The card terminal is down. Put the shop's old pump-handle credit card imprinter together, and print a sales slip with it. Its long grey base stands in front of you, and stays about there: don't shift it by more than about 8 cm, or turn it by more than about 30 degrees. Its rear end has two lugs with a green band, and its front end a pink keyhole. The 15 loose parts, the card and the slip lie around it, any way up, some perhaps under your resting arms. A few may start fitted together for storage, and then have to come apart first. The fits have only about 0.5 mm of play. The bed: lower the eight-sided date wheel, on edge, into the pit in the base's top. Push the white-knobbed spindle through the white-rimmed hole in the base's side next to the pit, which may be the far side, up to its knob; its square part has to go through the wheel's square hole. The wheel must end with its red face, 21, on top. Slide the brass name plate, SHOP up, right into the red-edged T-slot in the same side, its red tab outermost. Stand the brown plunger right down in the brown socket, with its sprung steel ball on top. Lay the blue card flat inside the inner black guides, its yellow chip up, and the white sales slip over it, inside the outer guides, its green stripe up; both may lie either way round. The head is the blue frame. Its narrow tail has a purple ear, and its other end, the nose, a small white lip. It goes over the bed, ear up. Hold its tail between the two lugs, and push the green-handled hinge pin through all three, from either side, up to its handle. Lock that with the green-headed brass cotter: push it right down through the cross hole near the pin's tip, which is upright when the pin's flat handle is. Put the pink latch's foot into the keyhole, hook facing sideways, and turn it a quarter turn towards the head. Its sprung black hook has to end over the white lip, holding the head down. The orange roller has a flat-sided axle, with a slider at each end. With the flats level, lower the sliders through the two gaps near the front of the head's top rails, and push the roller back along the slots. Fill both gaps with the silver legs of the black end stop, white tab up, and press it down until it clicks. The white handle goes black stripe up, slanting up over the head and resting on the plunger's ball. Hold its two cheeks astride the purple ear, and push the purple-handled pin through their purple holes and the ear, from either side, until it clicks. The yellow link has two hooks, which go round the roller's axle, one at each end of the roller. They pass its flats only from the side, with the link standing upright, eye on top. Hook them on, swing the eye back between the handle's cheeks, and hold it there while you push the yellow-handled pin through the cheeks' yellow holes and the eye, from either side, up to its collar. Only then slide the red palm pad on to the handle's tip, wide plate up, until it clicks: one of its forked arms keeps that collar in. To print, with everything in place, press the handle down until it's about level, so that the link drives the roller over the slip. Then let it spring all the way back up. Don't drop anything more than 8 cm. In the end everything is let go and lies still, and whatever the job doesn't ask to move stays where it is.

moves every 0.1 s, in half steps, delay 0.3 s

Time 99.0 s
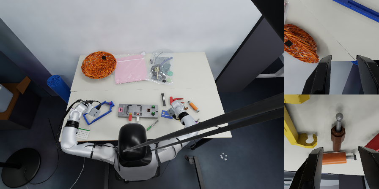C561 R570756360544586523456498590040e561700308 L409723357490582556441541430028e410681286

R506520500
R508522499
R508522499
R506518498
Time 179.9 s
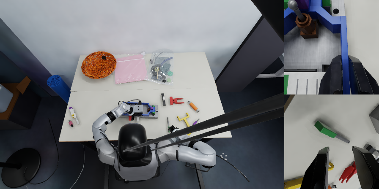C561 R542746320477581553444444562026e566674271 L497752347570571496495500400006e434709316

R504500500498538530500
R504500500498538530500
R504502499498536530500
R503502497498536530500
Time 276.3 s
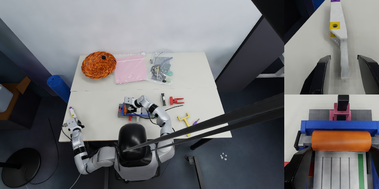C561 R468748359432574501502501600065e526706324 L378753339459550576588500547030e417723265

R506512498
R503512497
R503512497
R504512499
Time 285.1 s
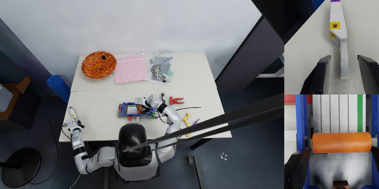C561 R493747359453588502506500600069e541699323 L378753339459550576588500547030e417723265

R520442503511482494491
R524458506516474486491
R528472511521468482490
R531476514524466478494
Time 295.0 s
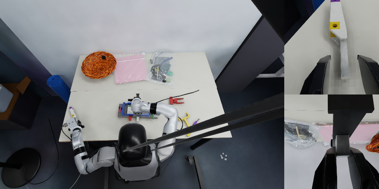C561 R483724366500572569400502498012e528683325 L378753339459550576588500547030e417723265

R436526483500506506490
R460508496503508508490
R470510500504508505490e461496493
R472514500504506505490e462496490
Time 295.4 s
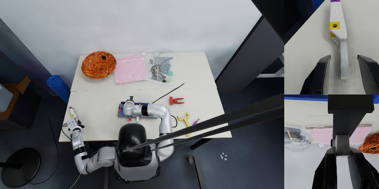C561 R474727363500573569400501499012e519682325 L378753339459550576588500547030e417723265

R471520496502504506490
R479516501502506506490
R480508503502504506490
R486508503502504506490
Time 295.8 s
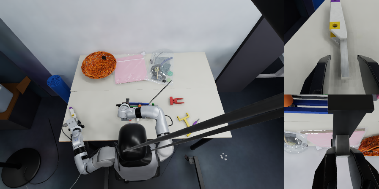C561 R469731361502572569400502501012e512684324 L378753339459550576588500547030e417723265

R491508503502504506490e485496495
R492508503e487494494
R495508504
R496508506
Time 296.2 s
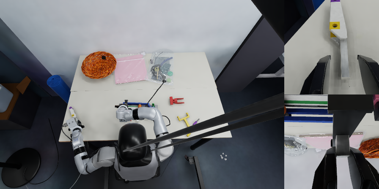C561 R466734361502572569400501501012e508686323 L378753339459550576588500547030e417723265

R496504506
R498500505
R496494506
R495492504
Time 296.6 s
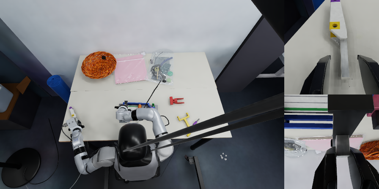C561 R466737361502572569400501502012e507686323 L378753339459550576588500547030e417723265

R495492504
R497494503
R497494503
R496494501
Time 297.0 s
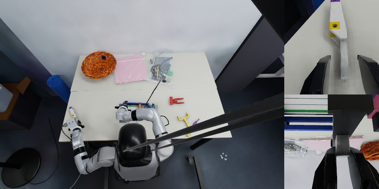C561 R466737361502572569400501503012e506686323 L378753339459550576588500547030e417723265

R498496501
R498496501
hold
hold
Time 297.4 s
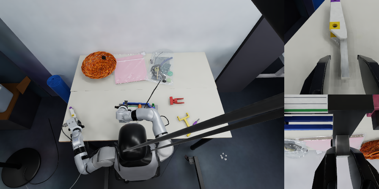C561 R466737361502572569400499503012e506686323 L378753339459550576588500547030e417723265

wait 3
R500504506504502499490
R502508510506502498490
R502508510506502498490
R504508505
R503506501
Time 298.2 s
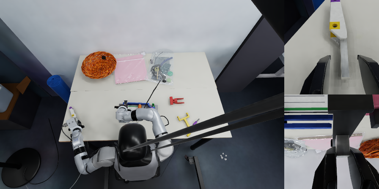C561 R465736362502570571400499503012e506686323 L378753339459550576588500547030e417723265

R503504501
R502506499
R502506499
R502504499
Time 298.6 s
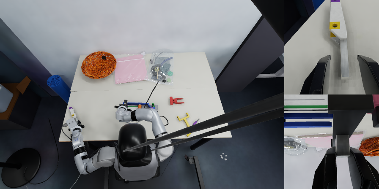C561 R465737362502570572400500503012e506687323 L378753339459550576588500547030e417723265

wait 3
R500504500498502501490
R500506500
R499508498
R499508498
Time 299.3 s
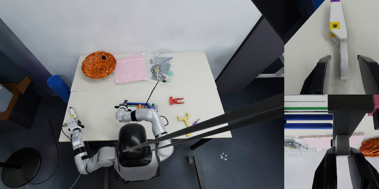C561 R466737362503570572400500504012e505687323 L378753339459550576588500547030e417723265

R500506500
R500506500
R500508500
R500508500
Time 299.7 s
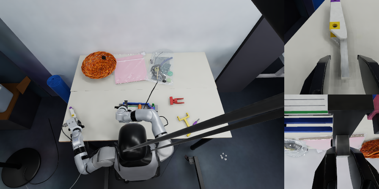C561 R466739362503570571400500505012e505688322 L378753339459550576588500547030e417723265

R500508500e492494496
R501510497498500501490e492494496
R503512497
R500514496
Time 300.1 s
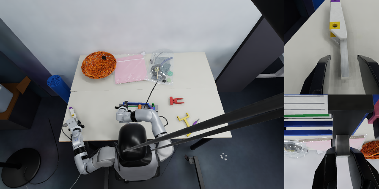C561 R465740362502569572400500504012e505689322 L378753339459550576588500547030e417723265

R501516497
R501518497
R503516497495500498490
R502514495495500498490
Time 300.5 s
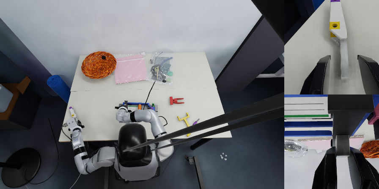C561 R466742362502570572400499504012e504689322 L378753339459550576588500547030e417723265

R504516492492500496490
R504520488492500496490
R505524485490500497490
R506526481490500495490
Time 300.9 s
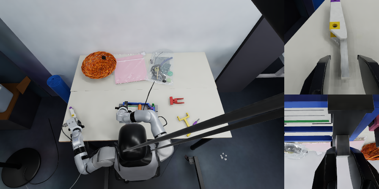C561 R466742362503570571400500504012e504690322 L378753339459550576588500547030e417723265

R506526481490500495490
R506526483490498495490
R505526483490498495490
R505526483490498497490
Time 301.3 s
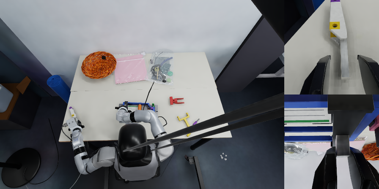C561 R466742362503570571400499505012e504690322 L378753339459550576588500547030e417723265

R505524483490498497490
R505524483490498497490
R505526483490498495490
R505524483490498495490
R505524483490498495490
R505526483490498495490
R503514490495500498490
R502504499498500501490
R501504497498500501514
R500506496497500499509
R502506495497500499506
R503504497
R504504499
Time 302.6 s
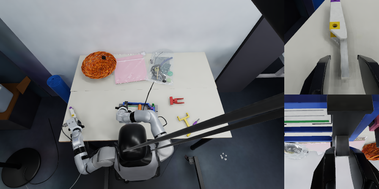C561 R465743362503570571400499505021e503690322 L378753339459550576588500547030e417723265

R504504499
R504504499
hold
hold
hold
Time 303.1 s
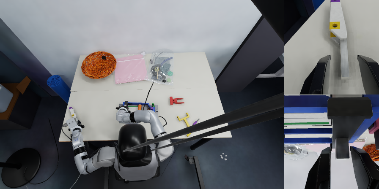C561 R466743362503571571400500505021e503690322 L378753339459550576588500547030e417724265

hold
L496514512
L491524521501500502500
L489528521
L490528514500500504500
L492522514
L492518514
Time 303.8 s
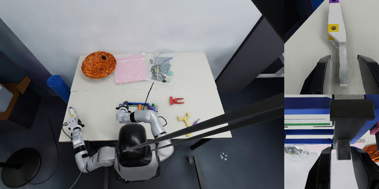C561 R466743362503571570400500505021e503690322 L377755342459550576588500548030e417724268

L495512510
L495512510
L496510512
L497512514
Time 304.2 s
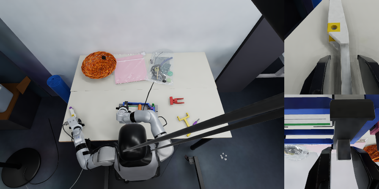C561 R466743362503571570400500505021e503690322 L375758344458549576588501548030e418725271

L496512512
L497510510
L500506506
L501502504
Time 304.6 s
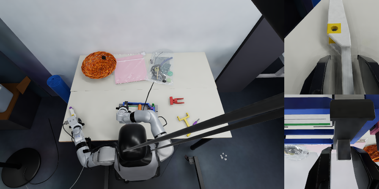C561 R466743362503571570400500505021e503690322 L374760346458549576588501548030e418726274

L504500505498502501469
L504500505500502500469
L504500505500502500484
L501498504500502500491
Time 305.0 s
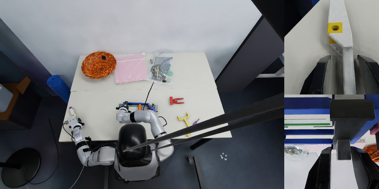C561 R466743362503571570400500505021e503690322 L374761346458549576588501548013e418726275

L501500502500502500491
L501500502500500500491
hold
hold
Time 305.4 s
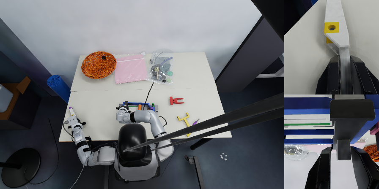C561 R466743362503571570400500505021e504690322 L374761347459549577588501547010e418726275

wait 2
R499478485 L504476500500504500491
R498456473 L511452500500506500491
R509444467500502506500 L535448502502520499491
R522450466499504513500 L558456506502530499491
R547468476497510520500 L569468507502536499491
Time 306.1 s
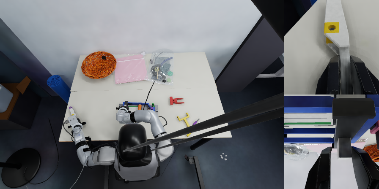C561 R467739360504571570400500505021e506687323 L376757346461551577590502544010e417724273

R560480484499512526500 L567468509504536499491
R559486491502510527500e563478509 L556472507504530499491
R559488491502508527500e565480504 L553472506504530499491
R566492493500510528500 L555472505504530499491
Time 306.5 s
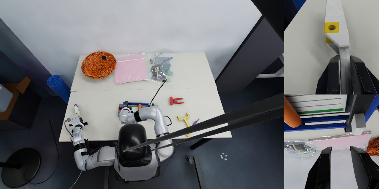C561 R476734357503572569401491513021e514681324 L386753347476551582596503527010e415722269

R566492493499512526500 L553474504504530499491
R561492492502510527500 L555474503503530497491
R562488494502508529500 L555472503502530499491
R560488495502508527500 L555474503504530499491
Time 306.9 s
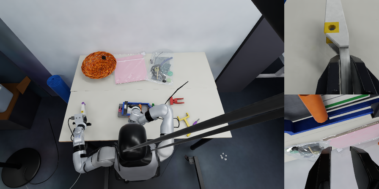C561 R491732357497572569406474524021e530679324 L397749347494551586600502506010e414719266

R556488494502506527500 L554476501501530497491
R556488494502506527500 L556476501501530497491
R554486495502506527500 L554476501501530497491
R551486494502506527500 L555480499501530497491
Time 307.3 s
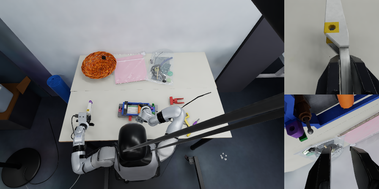C561 R503731357493572570413461532021e544679320 L405746348508551586599502490010e413716265

R555488493500506528500 L555478499501530497491
R554488495500506528500 L556478501501530497491
R551490494500506528500 L556478501501530497491
R554490495500506528500 L556476503501530497491
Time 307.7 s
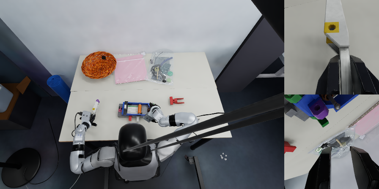C561 R519728357488569572426446540021e559679307 L416742348526552581595502468010e411714266

R557490498500508528500 L554476501501528497491
R558490500500508528500 L556476501501530497491
R559492499500508528500 L557478498500530496491
R561492499500508528500 L553480500500530496491
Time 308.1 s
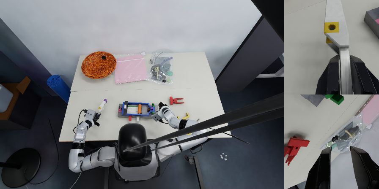C561 R530726357483566573437436544021e566679295 L425739348539552576588502453010e410712268

R563494498498510529500 L553480500500530496491
R566492501498510529500 L556478501501530497491
R566492501498512529500 L551480500501528497491
R568492500498512529500 L557480498499532498491
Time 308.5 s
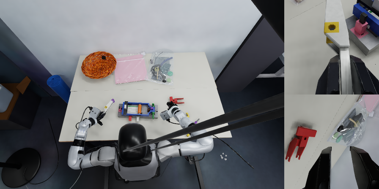C561 R544724357478562575454426548021e568678284 L436735348555551566576501435010e409710272

R573490501498514530500 L561480499497534497491
R560490501500512523500 L549484499497528499491
R550490503501510521500 L552486496497530497491
R543492501501508519500 L561482497497534499491
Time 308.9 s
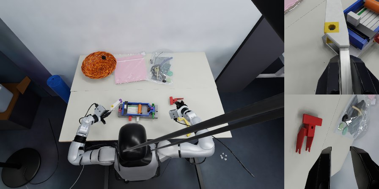C561 R555723357475560576468421552021e568678281 L446731348566551555563502422010e409709278

R530494502501506515500 L573476501497540499491
R513494501501504508500 L574480498496542500491
R501498504 L544492499496526500491
R499498503 L542494497496526500491
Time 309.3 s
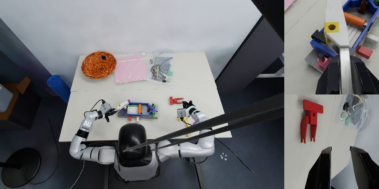C561 R564722357474557578479418553021e568678282 L458727348577550539544502410010e410708286

L547488500497528499491
L548482502499526498491
L537488501497520499491
R497498503 L533488503497518499491
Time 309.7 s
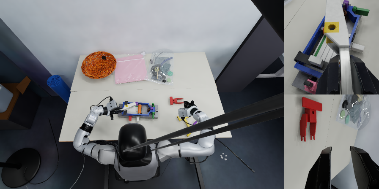C561 R564722357473557578480418554021e568678282 L468724347583551522524501403010e413708295

L531486503499518496491
L527488503499514498491
L520488503499510498491
L518486504501510497491
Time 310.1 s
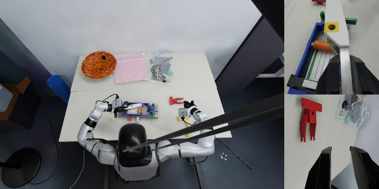C561 R564722357473557578481418554021e568678282 L474723346585551510512500401010e417707301

L517488505501508497491
L518488504501508497491
L518486504501510497491
L517486505500508496491
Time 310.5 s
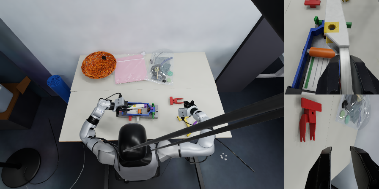C561 R564722357473557578481418553021e568678282 L477722346585552504506499400010e419707305

L510488505502506495491
L506488504
L506488504
L505488502
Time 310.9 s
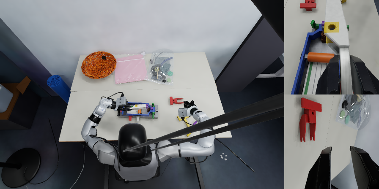C561 R564722357473557578481418554021e568678282 L480722346586552500501498400010e421707307

L505486502
L505488502
L503488503
L501492504
L501494502
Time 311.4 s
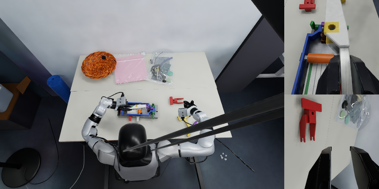C561 R564722357473557578481418554021e568678282 L480721347586551500500499400010e421707307

hold
hold
R479508501497490497500
R456514503493480494500
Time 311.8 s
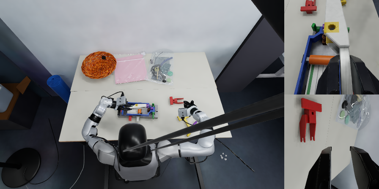C561 R564722357473557578481418554021e568678283 L480720347586551500501500400010e421707307

R437524502490472489506
R427528499490470489506
R435528498490474491500
R436528494493472492500
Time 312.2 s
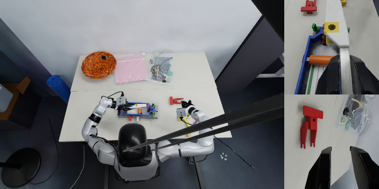C561 R556725358466561572473421554024e568678285 L480720347586550500500500400010e421707307

R433528491493470492500
R430528490493470494500
R429528486496472495507
R429528481497472497507
